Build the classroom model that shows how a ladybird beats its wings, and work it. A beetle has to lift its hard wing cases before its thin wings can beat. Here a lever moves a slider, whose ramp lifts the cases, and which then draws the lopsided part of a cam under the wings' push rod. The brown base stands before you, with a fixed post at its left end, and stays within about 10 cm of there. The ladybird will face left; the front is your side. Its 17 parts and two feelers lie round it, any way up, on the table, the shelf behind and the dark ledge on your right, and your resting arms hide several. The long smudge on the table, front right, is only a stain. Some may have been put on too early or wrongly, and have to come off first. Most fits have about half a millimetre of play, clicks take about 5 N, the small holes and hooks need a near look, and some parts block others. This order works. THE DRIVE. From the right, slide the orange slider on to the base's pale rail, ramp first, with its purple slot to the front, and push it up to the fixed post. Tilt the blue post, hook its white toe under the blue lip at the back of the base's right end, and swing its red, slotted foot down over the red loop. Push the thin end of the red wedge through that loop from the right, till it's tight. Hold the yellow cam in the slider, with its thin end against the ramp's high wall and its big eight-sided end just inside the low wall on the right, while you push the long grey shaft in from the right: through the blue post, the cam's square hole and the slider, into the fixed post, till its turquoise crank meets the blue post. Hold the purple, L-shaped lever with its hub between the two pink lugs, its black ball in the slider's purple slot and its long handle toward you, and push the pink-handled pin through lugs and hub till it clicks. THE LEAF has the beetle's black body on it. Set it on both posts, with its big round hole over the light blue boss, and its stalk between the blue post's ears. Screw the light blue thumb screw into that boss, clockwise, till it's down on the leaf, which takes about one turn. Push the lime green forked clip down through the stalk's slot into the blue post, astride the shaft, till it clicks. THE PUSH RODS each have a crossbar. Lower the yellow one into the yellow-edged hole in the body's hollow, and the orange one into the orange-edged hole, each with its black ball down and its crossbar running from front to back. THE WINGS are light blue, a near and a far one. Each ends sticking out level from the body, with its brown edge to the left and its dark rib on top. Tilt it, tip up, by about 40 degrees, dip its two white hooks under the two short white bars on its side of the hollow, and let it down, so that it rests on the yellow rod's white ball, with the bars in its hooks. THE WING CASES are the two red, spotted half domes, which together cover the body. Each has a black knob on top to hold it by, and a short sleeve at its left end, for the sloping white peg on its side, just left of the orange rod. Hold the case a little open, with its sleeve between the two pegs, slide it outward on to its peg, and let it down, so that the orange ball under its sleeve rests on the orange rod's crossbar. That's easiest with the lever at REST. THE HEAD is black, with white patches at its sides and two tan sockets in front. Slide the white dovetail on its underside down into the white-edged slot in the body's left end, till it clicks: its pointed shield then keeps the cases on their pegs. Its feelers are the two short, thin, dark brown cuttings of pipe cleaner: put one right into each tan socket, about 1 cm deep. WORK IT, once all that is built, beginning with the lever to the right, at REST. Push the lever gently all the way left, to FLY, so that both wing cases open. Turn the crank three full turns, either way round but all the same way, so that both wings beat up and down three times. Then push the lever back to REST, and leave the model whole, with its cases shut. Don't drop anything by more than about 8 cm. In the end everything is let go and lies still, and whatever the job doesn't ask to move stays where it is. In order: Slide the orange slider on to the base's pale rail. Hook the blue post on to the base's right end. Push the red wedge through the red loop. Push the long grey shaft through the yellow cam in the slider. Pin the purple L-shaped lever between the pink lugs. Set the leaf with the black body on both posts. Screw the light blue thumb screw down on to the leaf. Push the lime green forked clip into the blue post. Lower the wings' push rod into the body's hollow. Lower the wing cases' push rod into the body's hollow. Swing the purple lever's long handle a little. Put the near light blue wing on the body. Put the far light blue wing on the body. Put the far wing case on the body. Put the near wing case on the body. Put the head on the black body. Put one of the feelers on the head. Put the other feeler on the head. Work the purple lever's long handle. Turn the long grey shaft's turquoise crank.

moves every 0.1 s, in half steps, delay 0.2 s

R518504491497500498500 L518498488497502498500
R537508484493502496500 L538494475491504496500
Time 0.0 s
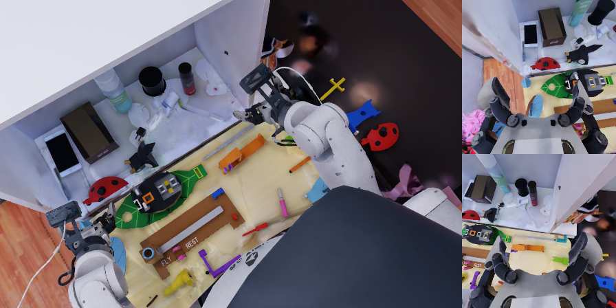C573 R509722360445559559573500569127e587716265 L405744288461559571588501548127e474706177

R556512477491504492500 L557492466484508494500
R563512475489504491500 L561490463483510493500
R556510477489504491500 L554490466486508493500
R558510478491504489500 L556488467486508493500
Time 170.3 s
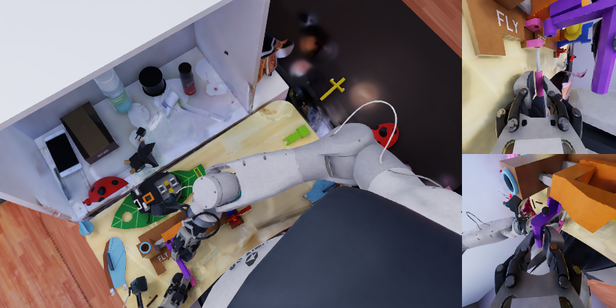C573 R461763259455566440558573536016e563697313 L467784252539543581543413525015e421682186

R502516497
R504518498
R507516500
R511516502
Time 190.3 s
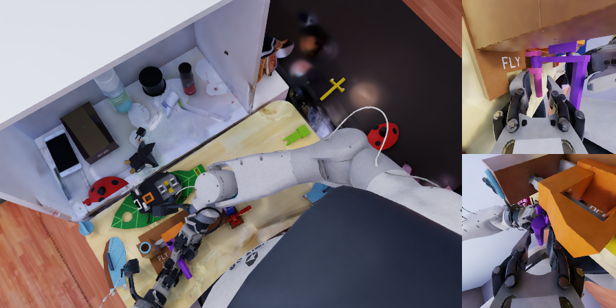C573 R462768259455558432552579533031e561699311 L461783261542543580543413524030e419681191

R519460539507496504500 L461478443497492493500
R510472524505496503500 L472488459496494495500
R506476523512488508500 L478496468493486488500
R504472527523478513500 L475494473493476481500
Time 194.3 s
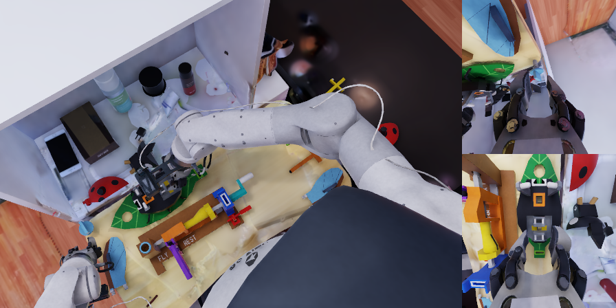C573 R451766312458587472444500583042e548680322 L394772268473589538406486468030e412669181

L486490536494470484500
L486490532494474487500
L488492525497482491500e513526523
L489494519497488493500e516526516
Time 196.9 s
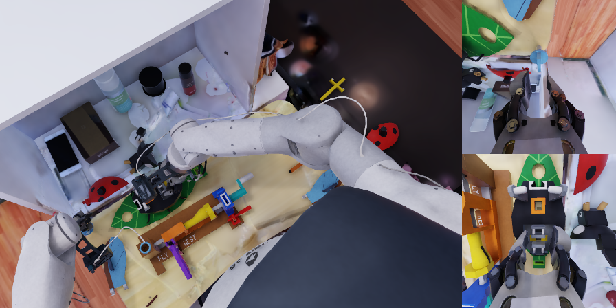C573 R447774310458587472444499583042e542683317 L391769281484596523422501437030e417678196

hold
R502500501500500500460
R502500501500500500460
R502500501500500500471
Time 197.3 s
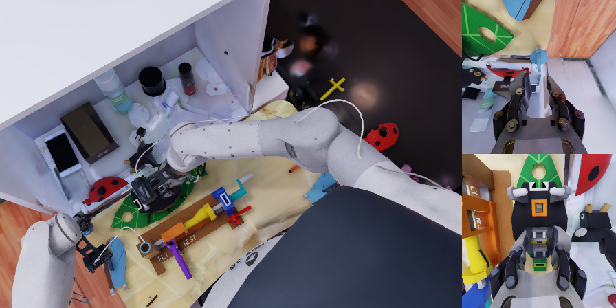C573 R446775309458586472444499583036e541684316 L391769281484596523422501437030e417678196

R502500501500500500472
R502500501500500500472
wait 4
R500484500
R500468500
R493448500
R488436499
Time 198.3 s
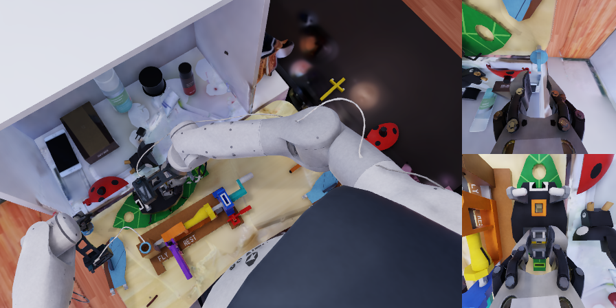C573 R448775309459587472444500583030e542683317 L391769281484596523422501437030e417678196

R489456498
R491478499
R494492498
R494494498
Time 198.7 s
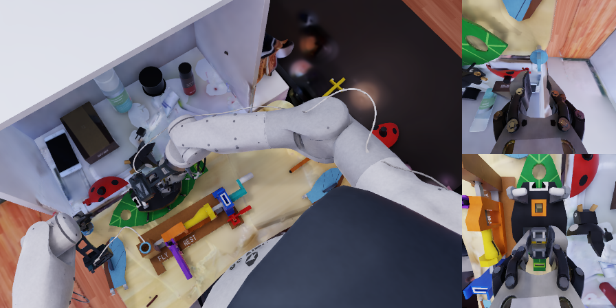C573 R447767309459587472444500583030e545680320 L391769281484596523422501437030e417678196

R494494498
R493492500
R494494498
R496496499
R497498498
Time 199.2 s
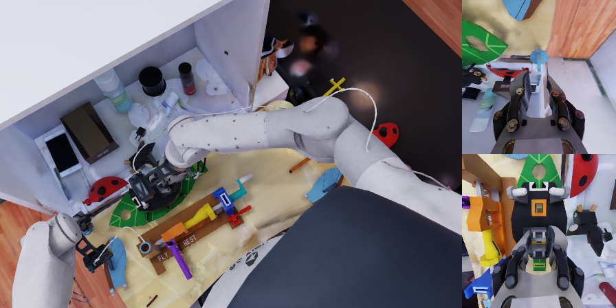C573 R447766309459587472444500583030e545680320 L391769281484596523422501437030e417678196

R497498498
hold
hold
hold
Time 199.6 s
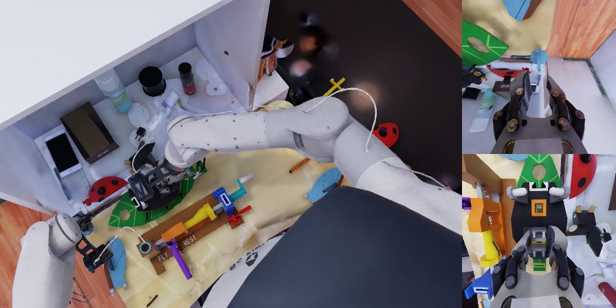C573 R447766309458587472444500583030e545680321 L391769281484596523422501437030e417678196

hold
R497478508
R494454516
R506422506
R520404492500502500490
R535402466
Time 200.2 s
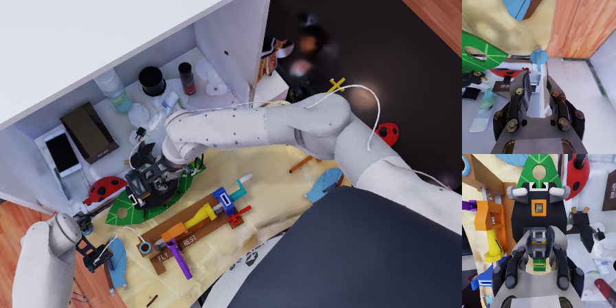C573 R446760310459587472444500583029e546678322 L391769281484596523422501437030e417678196

R546406449
R549434441502500501490e558500517
R545454444e549512506
R544468441
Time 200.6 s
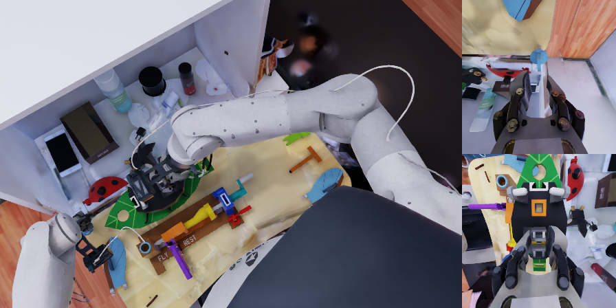C573 R453742304458587473446500584029e556672329 L391769281484596523422501437030e417678196

R531480461
R529496464
R532506463
R535510458498500499490
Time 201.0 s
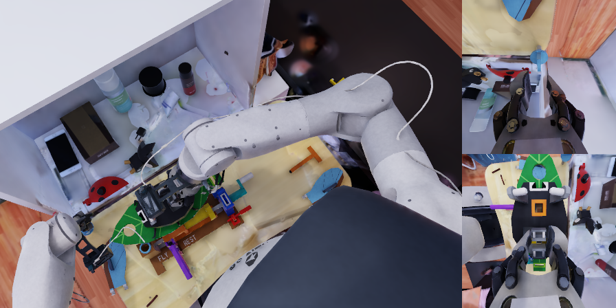C573 R460736294457586473446499584029e563673330 L391769281484596523422501437030e417678196

R531508465
R525506473
R516504484
R510512492
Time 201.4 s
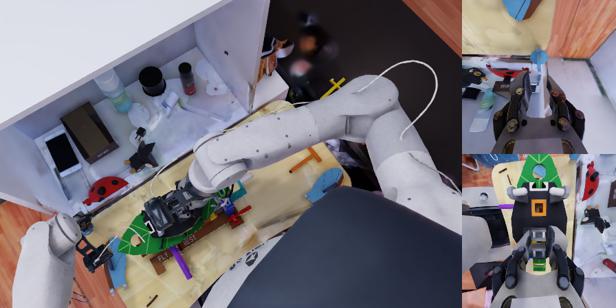C573 R465736287457586473446500584029e566675330 L391769281484596523422501437030e417678196

R509520497
R509520494
R508518496
R508518496e507516493
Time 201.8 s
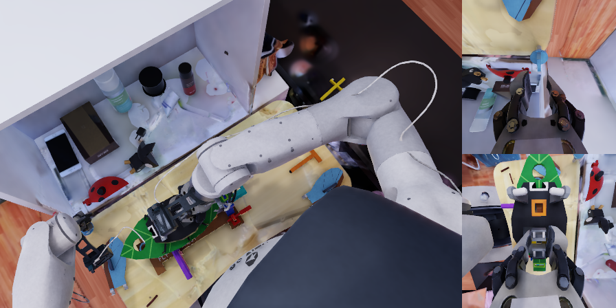C573 R466738285457586473446500584029e567676329 L391769281484596523422501437030e417678196

R508518496e507518493
R508516496
R506508499
R503504502
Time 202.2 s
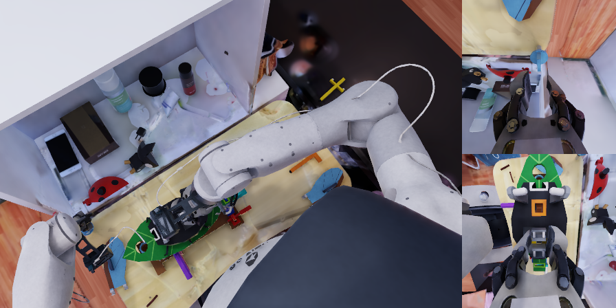C573 R467741284457586473446500584029e567678328 L391769281484596523422501437030e417678196

R503504502
R503504502
R503504502
hold
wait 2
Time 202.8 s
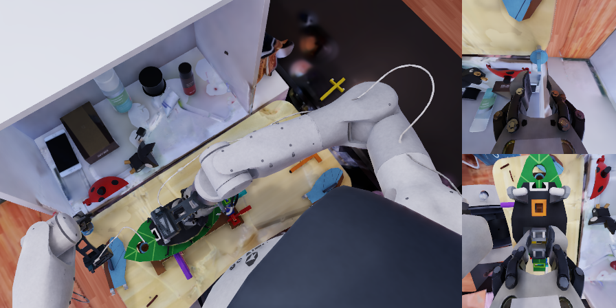C573 R468741284457586473446500584029e568679328 L391769281484596523422501437030e417678196

R502510501
R500518500
R503520499
R501516498499500502490
R499512497
R500514500
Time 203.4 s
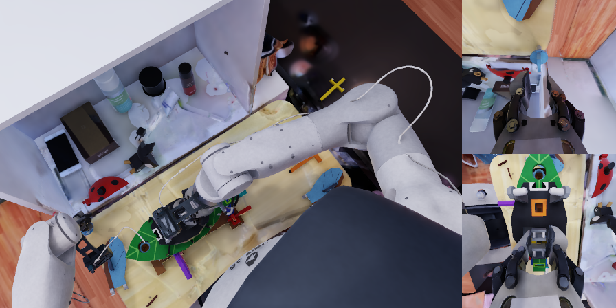C573 R468744284457586473446500584029e568680327 L391769281484596523422501437030e417678196

R500516500
R501516498
R499514497
R499514497
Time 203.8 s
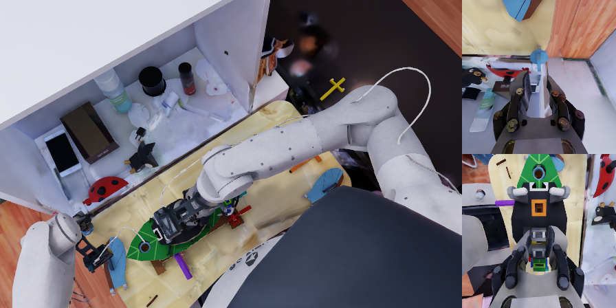C573 R468747285457586473446500584029e568681327 L391769281484596523422501437030e417678196

R500510500
R500506500
R500506500
R500506500
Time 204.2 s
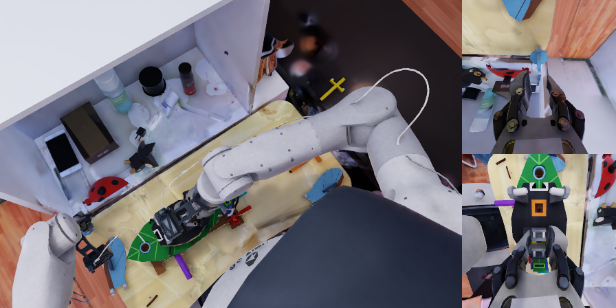C573 R468749284456586472446500584029e568681327 L391769281484596523422501437030e417678196

R500506500
R500506500
R500506500
R500506500
R500506500
R500506500
R500506500
R500506500
R500506500
R500504500
R500502500
R500502500500500500514
R500502500500500500508
R500502500500500500507
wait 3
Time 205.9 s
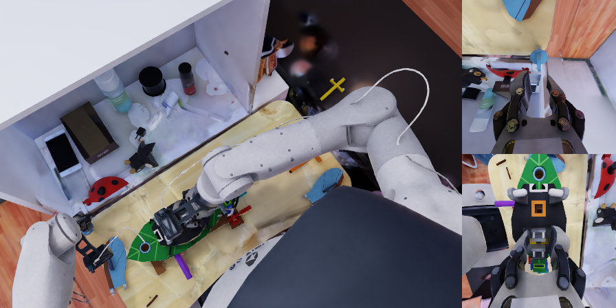C573 R467748284456585472446500584037e569681327 L391769281484596523422501437030e417678196

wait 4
R509486504
R518470509
R532452524501500498500
R543444533502500497500
R549464545505500496500
R553486547505500496500
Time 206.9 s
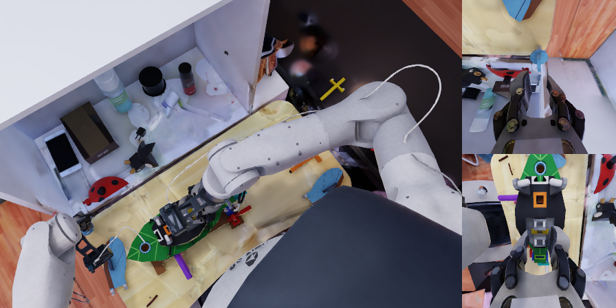C573 R473743287458587473446501584037e573678328 L391769281484596523422501437030e417678196

R557500548503500495500
R536498529e538498497
R535502531502500497500e538500494
R544506534
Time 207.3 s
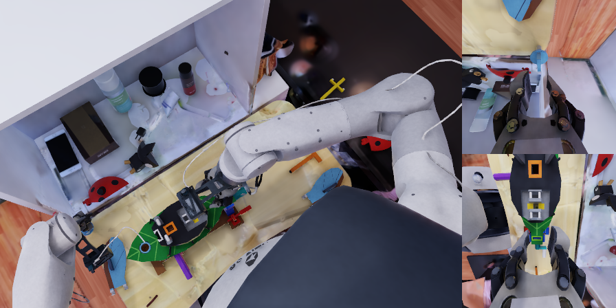C573 R483741296461589475446500584037e583673330 L391769281484596523422501437030e417678196

R556510549502502497500
R535504531
R535506531501500498525
R544510539501500498525
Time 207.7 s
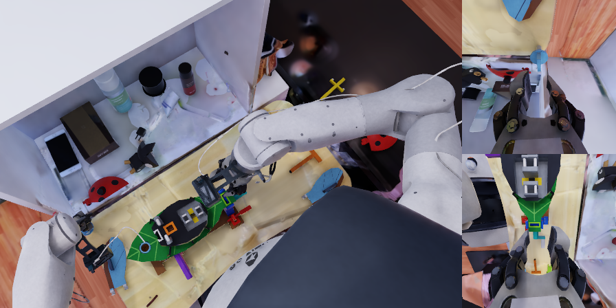C573 R492742304463590476446500584037e592672329 L391769281484596523422501437030e417678196

R555514551503502495516
R535508533
R534508532
R544512539501500498500
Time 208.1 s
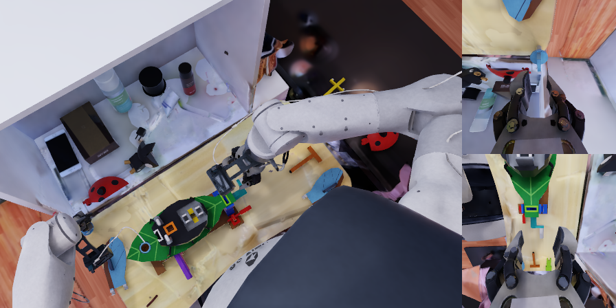C573 R501745311466591478446500584061e599669327 L391769281484596523422501437030e417678196

R556518552
R535512531
R537514532502502497500e523502487
R545516537e527500485
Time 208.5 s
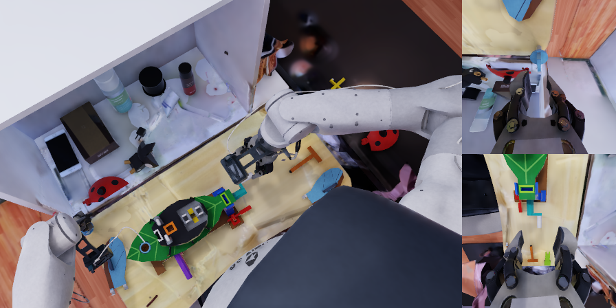C573 R509747319467592478445500584061e605667325 L391769281484596523422501437030e417678196

R556518549502502497500
R535512533
R534512532499502497500
R542516538499500497500
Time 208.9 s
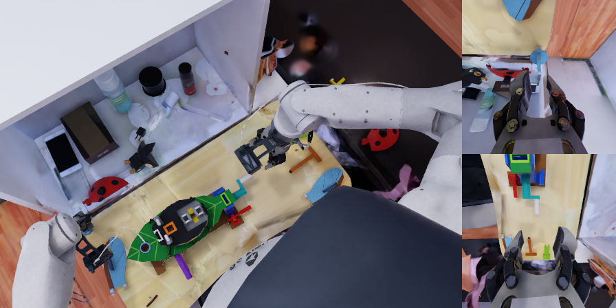C573 R518751327469593480445500584061e610666323 L391769281484596523422501437030e417678196

R555520551502502497500
R535512533
R535514533501502498500
R542518538502502497500
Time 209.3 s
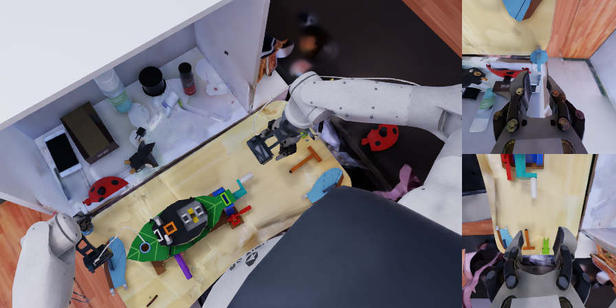C573 R526754334471594480445500584061e613665321 L391769281484596523422501437030e417678196

R556524549503504495500
R535514531
R535516531
R542520538501500498500
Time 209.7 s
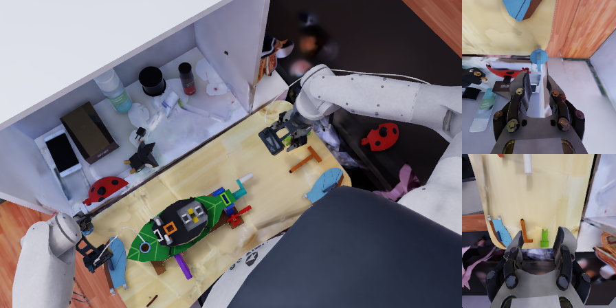C573 R534758342473595482446500584061e615664320 L391769281484596523422501437030e417678196

R556526549502502494500
R535514531
R532516531501502498500
R539524536502500497500
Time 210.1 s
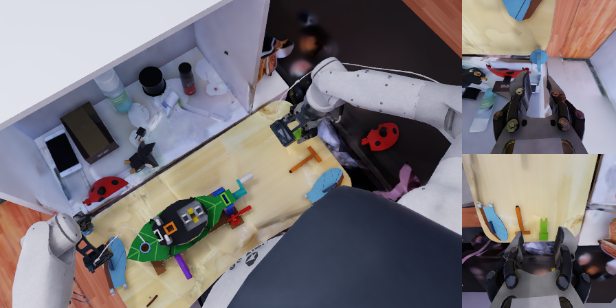C573 R543762349475595483446501584061e615664320 L391769281484596523422501437030e417678196

R551530546503502495500
R528520526
R528524523501500496500e488496511
R525530524501500496500e481498514
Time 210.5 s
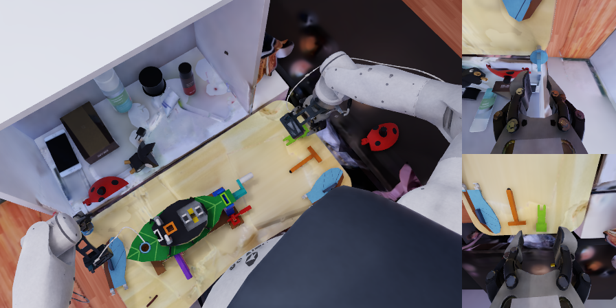C573 R551766357477596485446500584061e615665320 L391769281484596523422501437030e417678196

R528528531503500495500
R522522524503500495500
R512516515
R501518506
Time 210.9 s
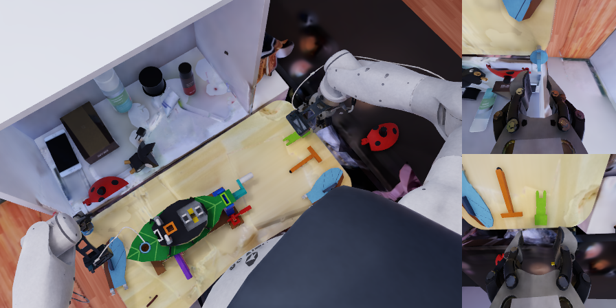C573 R557772361481597486446501584061e612665322 L391769281484596523422501437030e417678196

R496520499
R495518497
R495514497e489492509
R497514498e488490511
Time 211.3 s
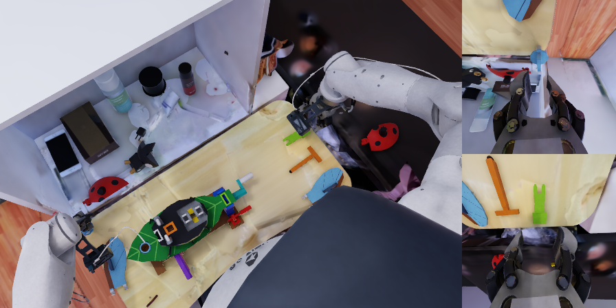C573 R558776363482597487446501584061e610667323 L391769281484596523422501437030e417678196

R494512501
R494512501
R493508500
R497504498
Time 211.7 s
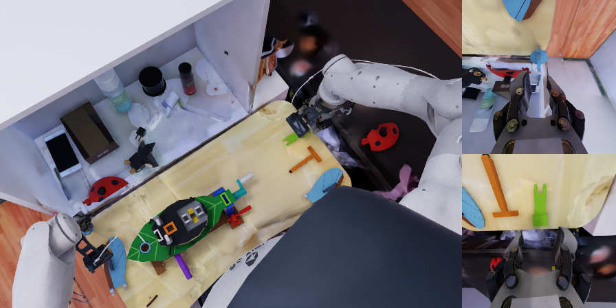C573 R558779362482597487446501584061e608667324 L391769281484596523422501437030e417678196

hold
R496500499
R496500499
R496500499
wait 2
L496516502
L495530504498502499500
L498526503
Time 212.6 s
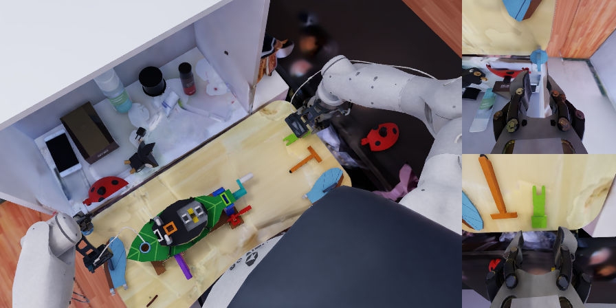C573 R557780362481597487446501584061e607667324 L390769281483596523422501437030e417679196

L497520505
L496518507
L498520506e515518510
L498516506e514518507
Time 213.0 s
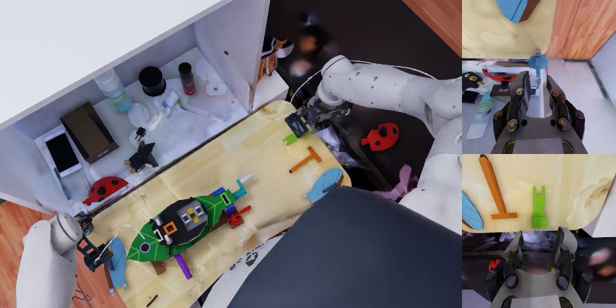C573 R557780362481597487446501584061e607667324 L390774282484596522422501438030e418680199

L503514502
L500514500
L498516503
L498516503
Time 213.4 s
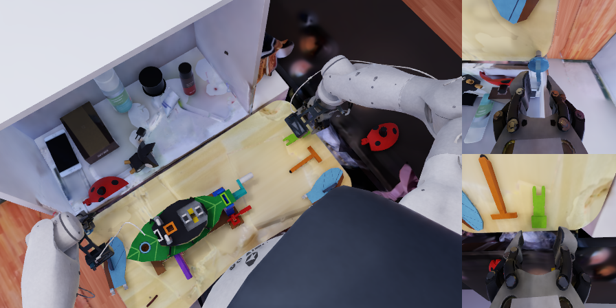C573 R557780362481597487446501584061e607667324 L389777283484596522421501438030e420683201

L499508502
hold
L501500503502500501470
L501500503502500501470
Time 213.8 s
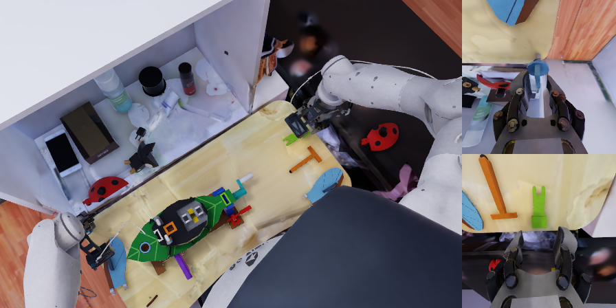C573 R557780362481597487446501584061e607667324 L389779283484596522422501438030e421684202

L502500501500502500481
L500500500500500500492
L500500500500500500492
L500500500500500500492
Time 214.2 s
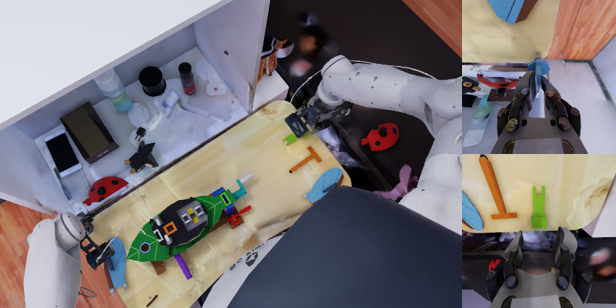C573 R557780362481597487446501584061e607667324 L389779283484596523421501438008e421683201

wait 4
L499488490
L498476482
L496464473500504500492
L497458472500508500492
L504462479500520500492
